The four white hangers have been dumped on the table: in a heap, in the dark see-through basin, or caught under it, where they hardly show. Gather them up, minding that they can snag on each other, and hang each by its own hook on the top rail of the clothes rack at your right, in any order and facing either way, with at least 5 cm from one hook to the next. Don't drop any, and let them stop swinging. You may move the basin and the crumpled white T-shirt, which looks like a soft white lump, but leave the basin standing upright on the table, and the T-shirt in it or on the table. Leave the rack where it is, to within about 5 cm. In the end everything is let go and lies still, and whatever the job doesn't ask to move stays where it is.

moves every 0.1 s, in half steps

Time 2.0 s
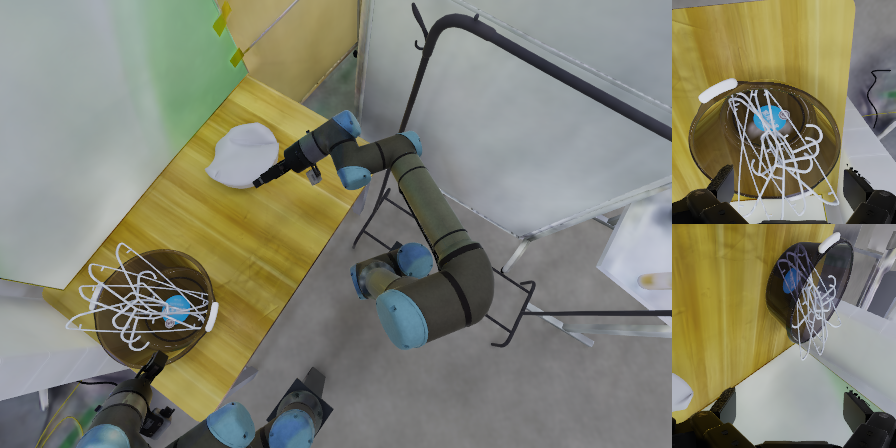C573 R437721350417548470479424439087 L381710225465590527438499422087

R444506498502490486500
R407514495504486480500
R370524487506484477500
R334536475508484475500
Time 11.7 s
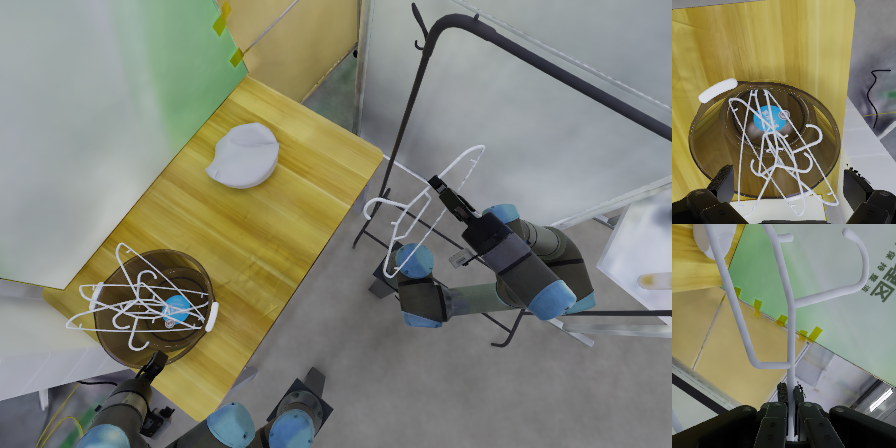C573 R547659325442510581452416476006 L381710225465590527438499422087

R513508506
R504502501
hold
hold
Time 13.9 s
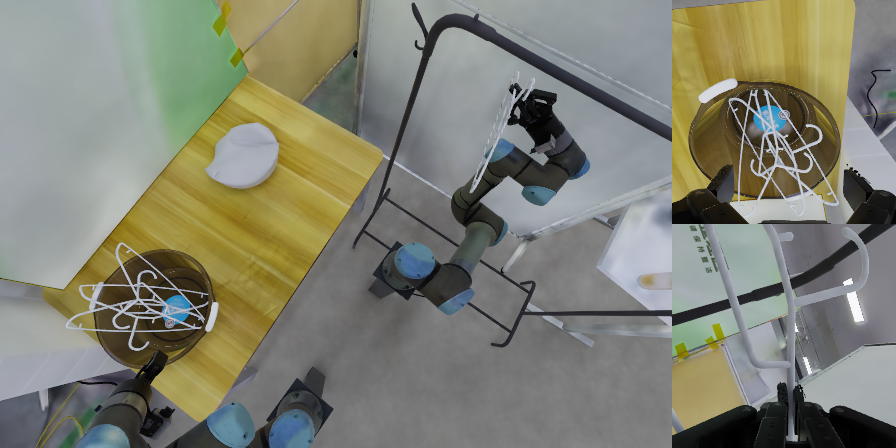C573 R612680400428452551557418504006 L381710225465590527438499422087

hold
hold
R487460515
R476420528
R465386537
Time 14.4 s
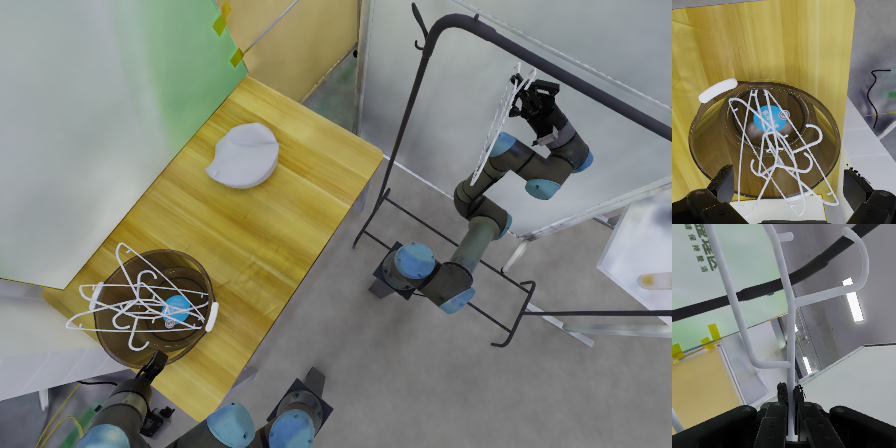C573 R609671403429452551558418504006 L381710225465590527438499422087

R465388537497500501493
R465388537
R465388537
R473424512
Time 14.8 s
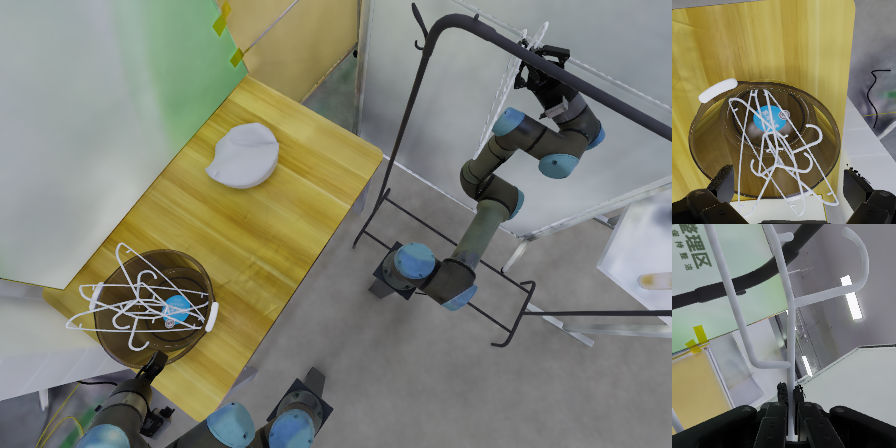C573 R603651410429452552558419505006 L381710225465590527438499422087

R479462487
R485488470
R485486470
R487486470
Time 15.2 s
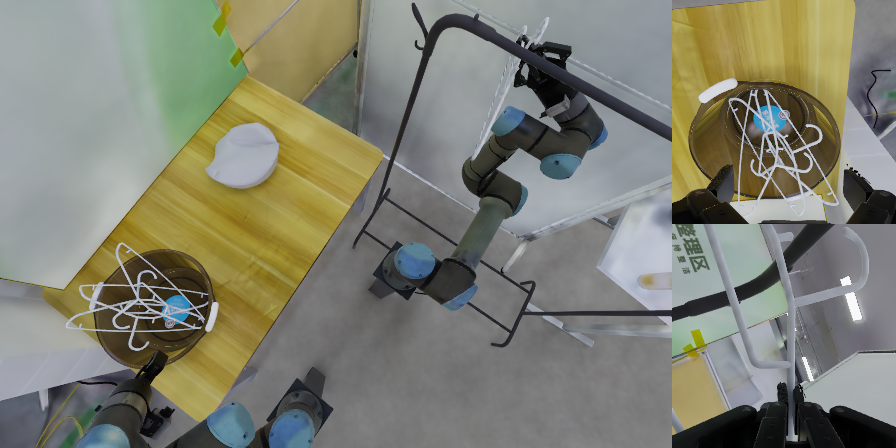C573 R600648406429452552558419505006 L381710225465590527438499422087

R487488470
R487488470
R487488475
R490502478
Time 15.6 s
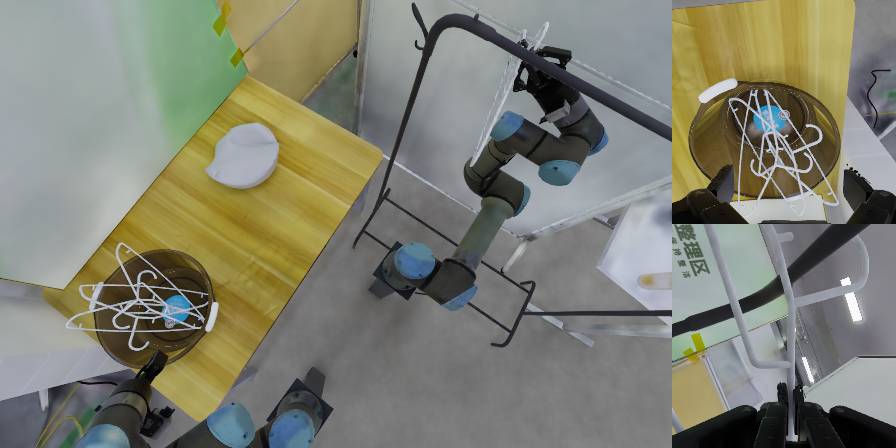C573 R598646401429452552558419505006 L381710225465590527438499422087

R490514480
R490524480
R492520485
R497524491
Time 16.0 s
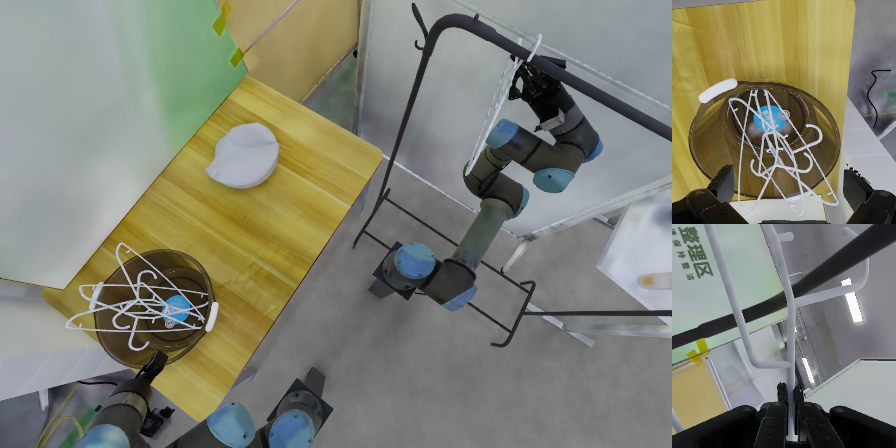C573 R597649398429452551558419505006 L381710225465590527438499422087

R498528493
R499528496
R499518497
R500512500
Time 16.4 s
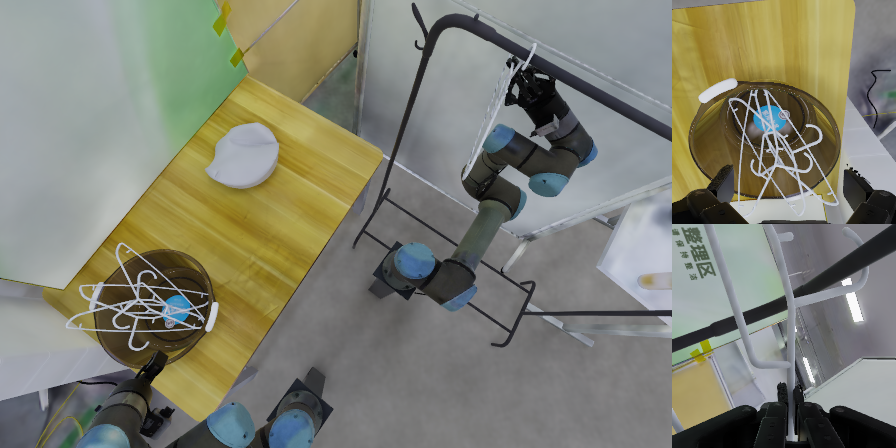C573 R596654397429452552558419505006 L381710225465590527438499422087

R500508500500500500521
R500504500500500500521
R500502500500500500521
R500500500500500500510
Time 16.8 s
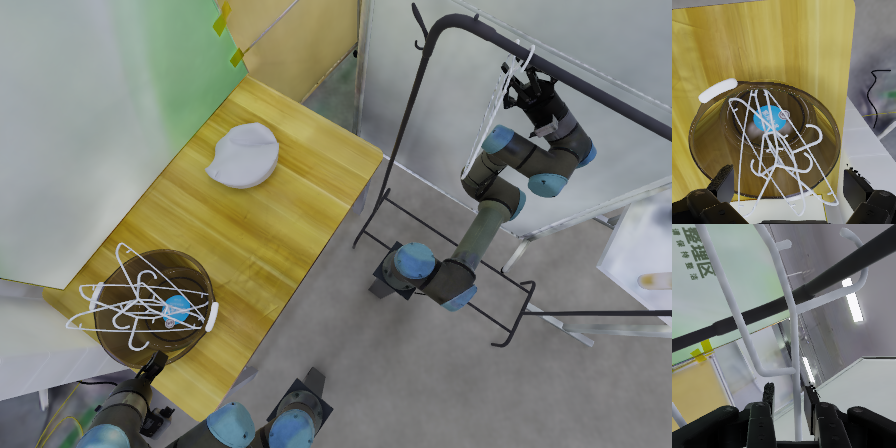C573 R596654397429452552558419505027 L381710225465590527438499422087

R508506494
R514510488
R520514485
R517512487
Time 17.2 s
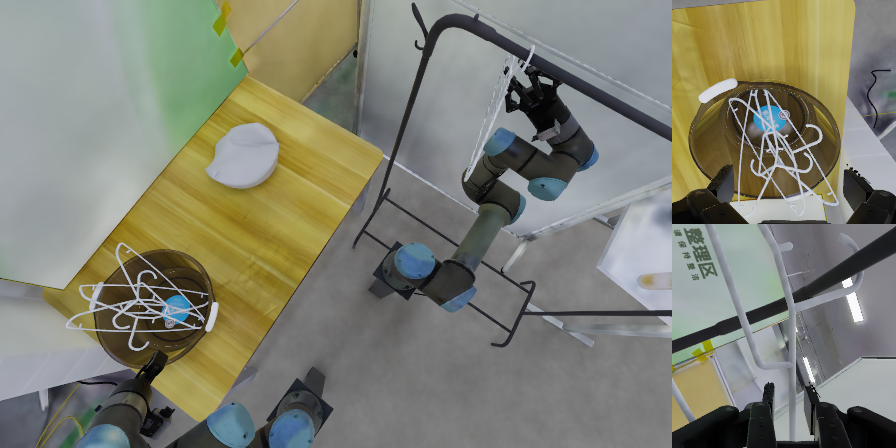C573 R599656395429453552558419505027 L381710225465590527438499422087

R516510490
R514508490
R513508492
R511508491
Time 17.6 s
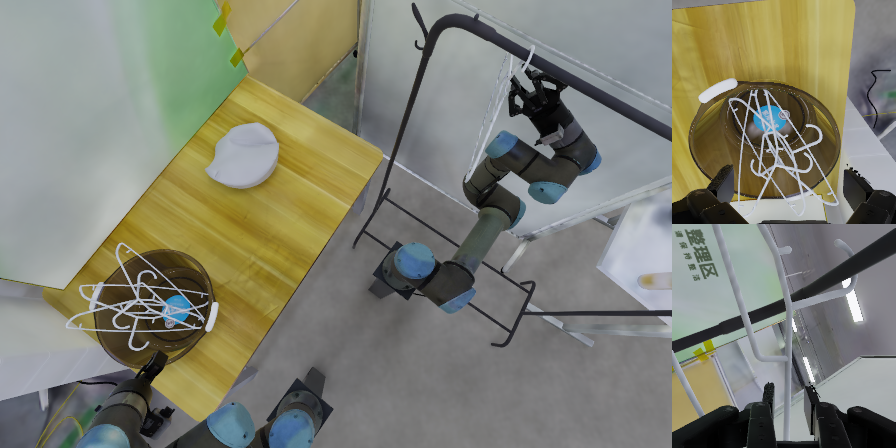C573 R601658394429453552558419505027 L381710225465590527438499422087

R508506494
R508504494
R508504494
R508504494
